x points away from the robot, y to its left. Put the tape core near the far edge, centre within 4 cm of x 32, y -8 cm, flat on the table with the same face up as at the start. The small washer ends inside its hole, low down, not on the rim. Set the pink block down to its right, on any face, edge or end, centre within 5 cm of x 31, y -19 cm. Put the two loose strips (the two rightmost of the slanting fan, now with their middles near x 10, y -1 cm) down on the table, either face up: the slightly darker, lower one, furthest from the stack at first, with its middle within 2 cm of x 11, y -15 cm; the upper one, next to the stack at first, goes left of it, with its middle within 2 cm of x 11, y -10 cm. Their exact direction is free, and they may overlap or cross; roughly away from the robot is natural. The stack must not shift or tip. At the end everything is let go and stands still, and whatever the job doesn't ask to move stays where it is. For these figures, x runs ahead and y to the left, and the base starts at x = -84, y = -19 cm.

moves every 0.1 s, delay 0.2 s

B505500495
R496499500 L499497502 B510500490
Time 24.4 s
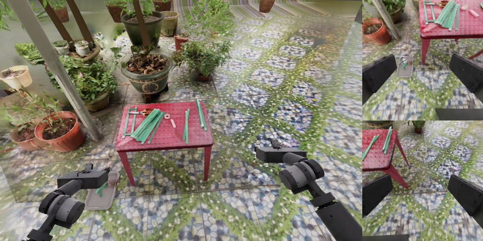C546 R602676373502569572600499498086e610631250 L404688352497570572600500504086e402634231 E500545

R496498501 L499497502 B515500486
R497499501 L500498502 B518499483
R497499500 L500497502 B519499482
R497499500 L499498501 B519499482
R498499500 B519499482
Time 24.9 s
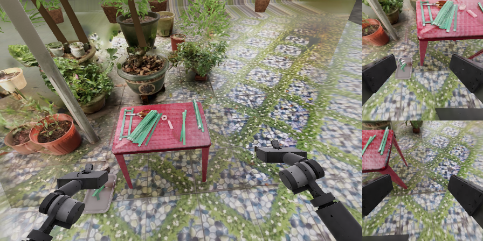C546 R602673371502569572600499498086e609628248 L403685351498570572600500503086e401631228 E500545

B519499482
B519498482
B519498482
B519498482
B519498482
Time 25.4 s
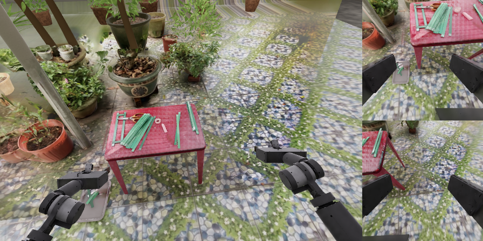C546 R598674371503569572600499497086e604629248 L400686354499570572600500502086e395632231 E500545

B519499482
B519499482
B519499482
B519498482
B519498482
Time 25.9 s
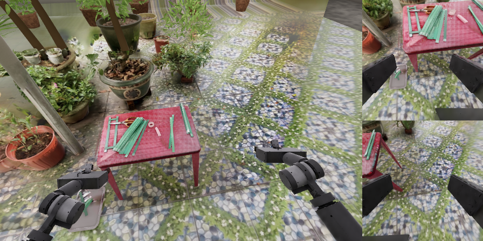C546 R598674371503569572600499497086e604629248 L400686355499570572600500502086e396632232 E500545

B519498482
B519498482
B519498482
B519498482
B519498482
